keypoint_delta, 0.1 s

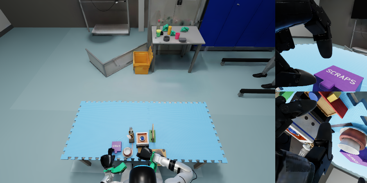R 11 1100 282, -10 95 31, -99 -13 9, 28, tips -3 65 134, -3 100 132, -43 38 56. L -220 1092 294, 3 74 67, 9 67 -74, 33, tips 10 -66 133, 8 -103 134, -38 -38 67. Camera 1182, -2 77 64, 100 3 0

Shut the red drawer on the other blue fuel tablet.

R500527494507500499493498501t500500500i500499500 L500500500501505495499496505t500499500i500500500
